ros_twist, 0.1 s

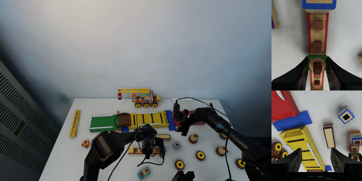R 299 -148 162, 26 28 -92, -95 26 -19, 53. L 210 30 27, -1 2 -100, -100 0 1, 31. Camera -112 80 872, 70 2 -72, 1 -100 -1

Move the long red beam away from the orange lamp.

right_twist: {linear: {x: 0.000, y: 0.000, z: 0.006}, angular: {x: 0.00, y: 0.00, z: 0.00}}
right_gripper: {position: 0.053}
left_twist: {linear: {x: 0.001, y: -0.001, z: -0.011}, angular: {x: 0.00, y: 0.00, z: 0.00}}
left_gripper: {position: 0.053}
